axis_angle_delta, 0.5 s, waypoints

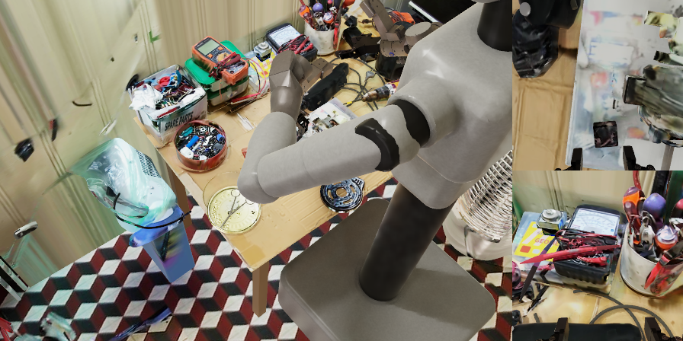R 468 -232 159, 80 12 -58, 15 -99 1, 70. L 390 33 75, 4 -20 -98, -99 -16 -1, 38. Camera -252 703 1239, 43 -35 -83, -63 -77 1

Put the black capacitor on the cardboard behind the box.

left position: -0.4 -0.3 -3.1; rotation: 0.80 0.14 0.59 4.4; gripper: 3.9
